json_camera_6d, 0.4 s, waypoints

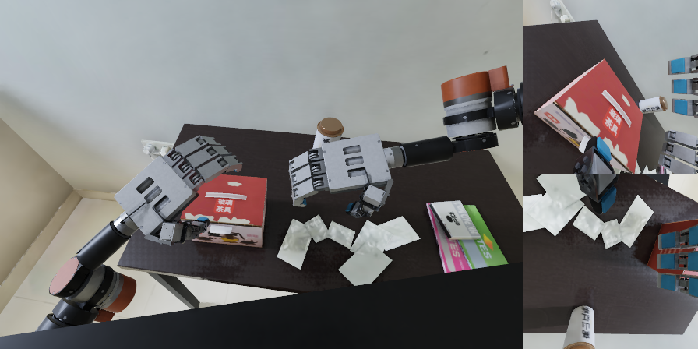R 174 65 606, 19 41 89, 85 39 -36, 86, tips -100 -49 145, -128 -153 145, -100 -168 142, -73 -188 139. L -127 59 581, 15 16 98, 25 -96 12, 117, tips -103 43 146, -142 182 139, -112 197 138, -79 207 137. Base. Head -8 52. Camera 692, 0 -61 -79
{"right": {"position": [0.174, 0.065, 0.606], "rotation": [0.489, -0.829, 0.273, 0.851, 0.385, -0.356], "gripper": 0.086, "thumb": [-0.100, -0.049, 0.145], "index": [-0.128, -0.153, 0.145], "middle": [-0.100, -0.168, 0.142], "ring": [-0.073, -0.188, 0.139]}, "left": {"position": [-0.127, 0.059, 0.581], "rotation": [-0.956, -0.230, 0.182, 0.254, -0.960, 0.120], "gripper": 0.117, "thumb": [-0.103, 0.043, 0.146], "index": [-0.142, 0.182, 0.139], "middle": [-0.112, 0.197, 0.138], "ring": [-0.079, 0.207, 0.137]}, "base": [0.000, 0.000, 0.000], "head": [-0.138, 0.905]}

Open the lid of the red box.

{"right": {"position": [0.174, 0.065, 0.606], "rotation": [0.492, -0.826, 0.277, 0.851, 0.388, -0.354], "gripper": 0.088, "thumb": [-0.101, -0.050, 0.144], "index": [-0.128, -0.153, 0.145], "middle": [-0.100, -0.168, 0.142], "ring": [-0.073, -0.187, 0.139]}, "left": {"position": [-0.127, 0.077, 0.608], "rotation": [-0.951, -0.245, 0.189, 0.267, -0.958, 0.101], "gripper": 0.117, "thumb": [-0.103, 0.042, 0.146], "index": [-0.141, 0.181, 0.139], "middle": [-0.112, 0.197, 0.138], "ring": [-0.079, 0.207, 0.137]}, "base": [0.000, 0.000, 0.000], "head": [-0.137, 0.904]}
